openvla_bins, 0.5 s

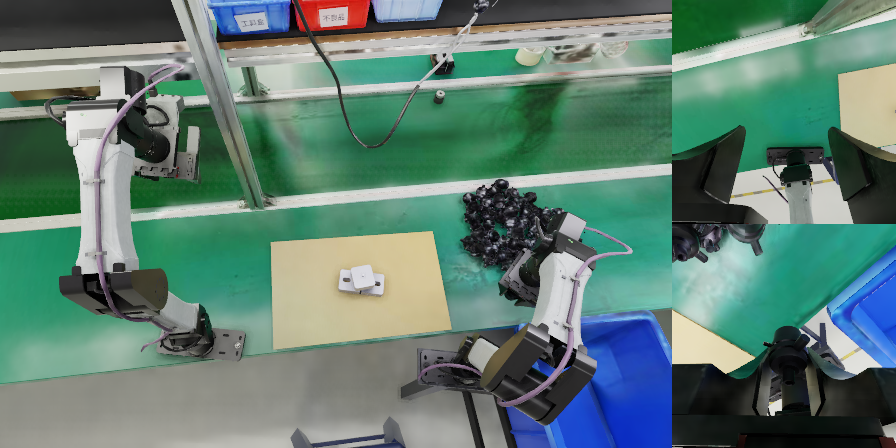R 405 165 878, 14 37 92, 75 57 -34, 33. L -328 -99 781, 5 4 100, 99 9 -6, 87. Camera 947, 2 -47 -88

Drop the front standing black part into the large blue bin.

170 165 120 129 145 161 0 128 128 128 128 128 128 255
